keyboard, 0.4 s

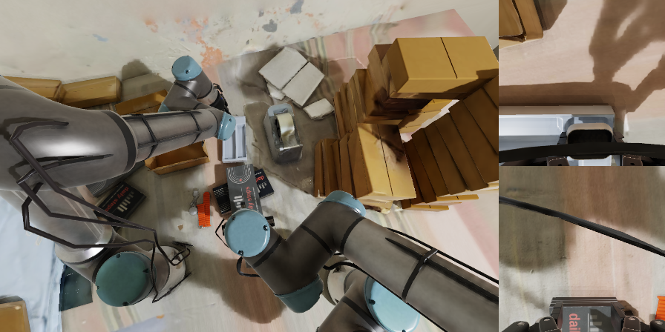R -22 667 77, -2 99 15, -98 0 -17, 56. L -106 736 499, 29 95 7, -5 -6 100, 50. Camera 761, -3 93 37, 100 3 0

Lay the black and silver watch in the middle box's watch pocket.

L> a1 f1 s2 x39
